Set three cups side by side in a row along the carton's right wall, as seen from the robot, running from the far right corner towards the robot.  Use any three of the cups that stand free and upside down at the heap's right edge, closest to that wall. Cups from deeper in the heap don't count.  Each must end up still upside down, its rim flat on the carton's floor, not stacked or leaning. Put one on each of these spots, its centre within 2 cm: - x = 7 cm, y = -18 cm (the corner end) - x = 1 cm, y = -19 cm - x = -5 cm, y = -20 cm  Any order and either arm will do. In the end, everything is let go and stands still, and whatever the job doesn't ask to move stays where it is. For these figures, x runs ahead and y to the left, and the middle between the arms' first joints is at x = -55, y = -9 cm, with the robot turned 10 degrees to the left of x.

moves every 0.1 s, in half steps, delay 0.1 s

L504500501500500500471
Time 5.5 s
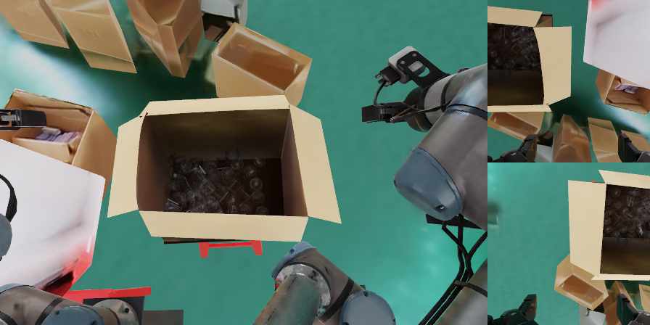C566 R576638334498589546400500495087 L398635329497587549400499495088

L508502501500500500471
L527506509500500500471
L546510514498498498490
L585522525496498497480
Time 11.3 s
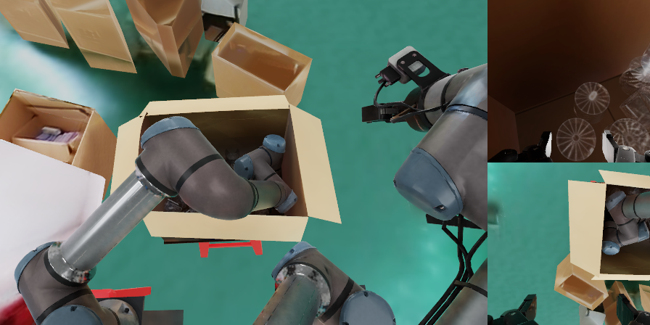C566 R576638334498589546400500495087 L523810335491588454406507532059

L501560492
L501550496
L501534496
L500522498
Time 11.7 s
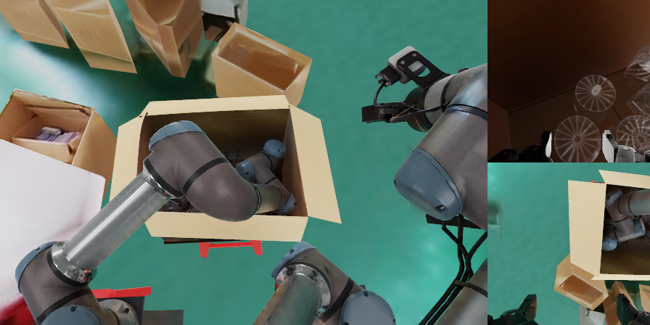C566 R576638334498589546400500495087 L523817334490588454406507533059

L500510498
L500502500
L500498500500500500460
L500496500500500500460
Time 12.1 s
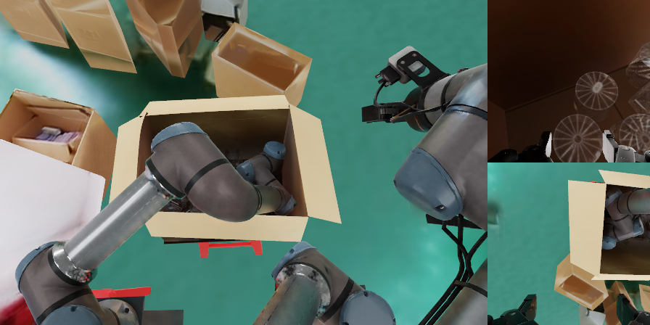C566 R576638334498589546400500495087 L523819334490588454406507533059

L500496500500500500460
hold
L500496500500500500460
L500496500500500500460
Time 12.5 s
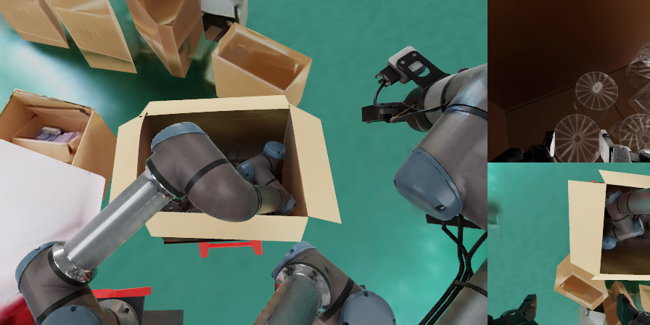C566 R576638334498589546400500495087 L523819334490588454406507533052

L500496500500500500460
hold
hold
hold
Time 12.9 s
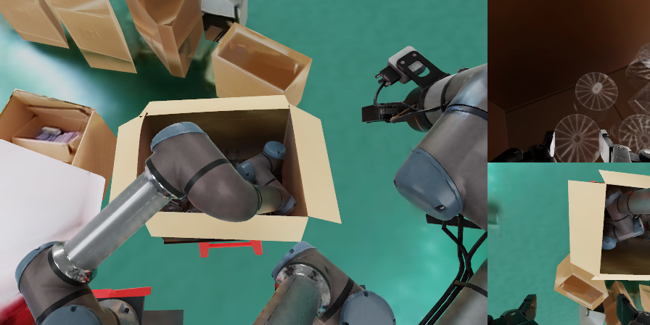C566 R576638334498589546400500495087 L523819334490588454406507533052

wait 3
L500488500
L502474500500498500490
L508464503498486498490
L515458507499474496490
L526466513497450493490
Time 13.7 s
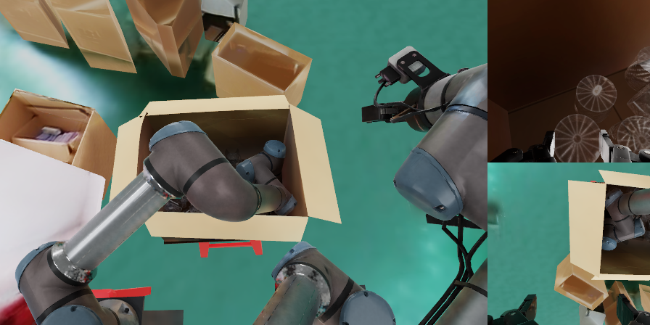C566 R576638334498589546400500495087 L524816334491588454405507531052

L535476521496432489490
L545486532496410487490
L553492542497394485490
L555494557496380487490
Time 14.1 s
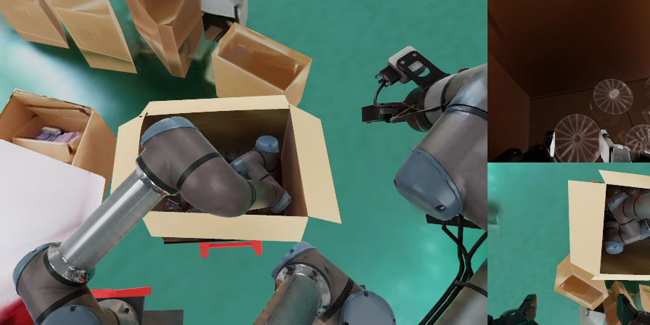C566 R576638334498589546400500495087 L528813337507588453401511506052

L553498568496370489490
L542500585494364497490
L535500600493362503490
L522500614491362506490
